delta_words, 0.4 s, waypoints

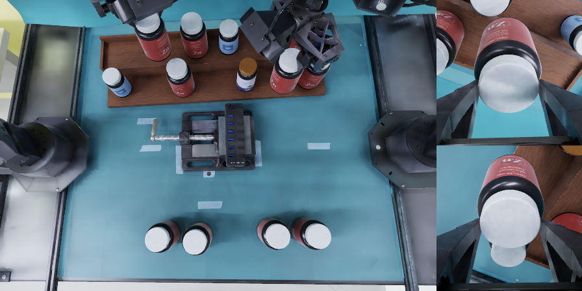R 142 471 295, 4 100 -2, -50 4 87, 47. L -155 426 356, -3 100 -2, -88 -4 -48, 48. Camera 676, -3 97 22, 100 3 0

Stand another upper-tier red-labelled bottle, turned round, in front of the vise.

R left 11 up 33 near 74 ccw 29 tipleft 2 close 12 L right 10 up 10 near 92 tipaway 1 ccw 28 tipright 1 close 13
